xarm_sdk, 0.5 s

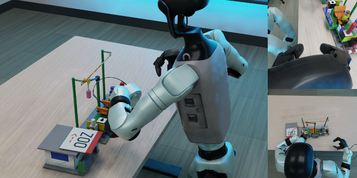R 184 -245 134, 5 77 -63, 100 -6 0, 37, tips -12 59 127, -12 104 125, -47 42 56. L 233 128 94, 41 81 -42, -12 -41 -90, 23, tips 11 64 126, 11 94 129, 46 40 54. Camera -291 1056 861, 37 -79 -50, -91 -42 0
right.set_servo_cartesian([184.1, -244.6, 134.0, 179.9, -50.9, 86.5])
right.set_gripper_position(325)
right.move_thumb(-12.1, 58.8, 127.0)
right.move_index(-11.9, 103.7, 125.2)
right.move_middle(-46.9, 42.4, 55.6)
left.set_servo_cartesian([233.4, 128.3, 93.9, -115.2, -4.3, -25.1])
left.set_gripper_position(205)
left.move_thumb(10.6, 64.1, 125.7)
left.move_index(10.7, 94.4, 128.8)
left.move_middle(45.7, 39.5, 54.2)

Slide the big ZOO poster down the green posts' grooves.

right.set_servo_cartesian([184.0, -244.7, 133.9, 179.9, -50.9, 86.5])
right.set_gripper_position(378)
left.set_servo_cartesian([226.3, 138.2, 86.2, -100.3, 0.8, -36.0])
left.set_gripper_position(269)
left.move_thumb(10.4, 64.9, 125.6)
left.move_index(10.6, 94.0, 128.7)
